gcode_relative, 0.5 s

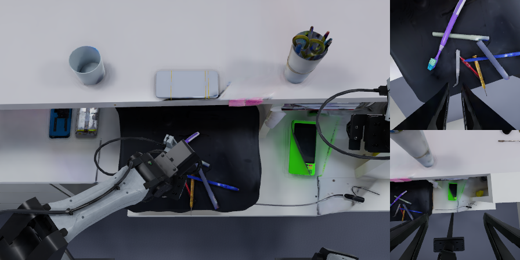R 274 -360 335, 49 -2 -87, -3 -100 1, 98. L 226 69 85, 21 -8 -97, -36 -93 -1, 24. Camera -2 10 1049, 36 -1 -93, 0 -100 1

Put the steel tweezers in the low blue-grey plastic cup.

T2 G91 G1 X-6.8 Y-3.8 Z-37.1 A-0.9 B1.2 C-1.7 S24.1
